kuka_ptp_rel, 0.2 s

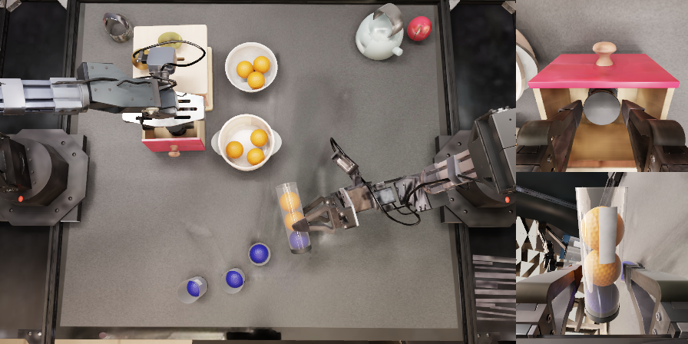R joints 12 22 63 -4 -78 72, -100 -69 93, -26 96 -13, 33 -4 -94, 41. L joints 15 -2 36 11 54 -82, 107 179 73, 14 0 -99, -3 100 -1, 44. Camera -155 9 943, 18 0 -98, 0 -100 0

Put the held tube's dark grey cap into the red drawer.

R: PTP_REL {A1 1.26, A2 1.55, A3 -0.09, A4 2.47, A5 -2.81, A6 6.50}
R: GRIP(0.0)
L: PTP_REL {A1 0.00, A2 -0.16, A3 0.05, A4 -0.10, A5 0.07, A6 0.14}
L: GRIP(2.1)
